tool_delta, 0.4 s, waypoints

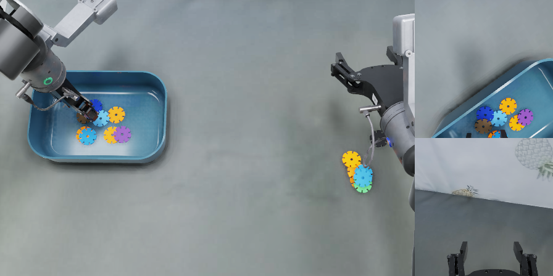R 217 689 314, -11 56 82, 99 1 12, 70. L -250 818 285, 6 100 -3, 81 -7 -58, 45. Camera 864, -3 96 27, 100 3 0

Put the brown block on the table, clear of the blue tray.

L498496530499499500499
